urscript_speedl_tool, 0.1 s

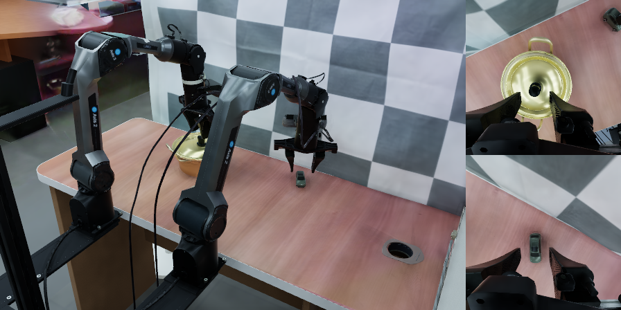R 193 617 1059, 0 98 18, 100 2 -8, 52. L -88 545 1134, 9 99 6, 58 0 -82, 52. Camera 666, 0 48 88, 100 -1 0

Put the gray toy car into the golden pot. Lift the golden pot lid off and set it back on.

speedl(in_tool([-0.018, -0.003, 0.086, 0.01, -0.01, -0.06]), a=5) # right
rq_move(107) # right
speedl(in_tool([-0.006, -0.004, 0.083, 0.00, 0.00, 0.00]), a=5) # left
rq_move(108) # left
